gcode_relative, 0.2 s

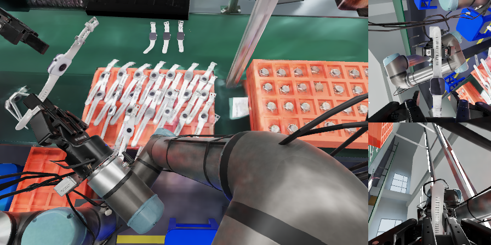R 247 276 397, 64 66 39, -46 -7 88, 21. L 336 276 457, -50 -80 -32, 48 6 -88, 59. Camera 75 -5 710, 39 1 -92, 1 -100 -1

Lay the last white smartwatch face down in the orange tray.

T1 G91 G1 X0.3 Y0.0 Z-0.1 A-0.1 B0.1 C0.0 S0.0
T2 G91 G1 X-0.2 Y0.0 Z0.4 A0.0 B0.0 C0.0 S58.3
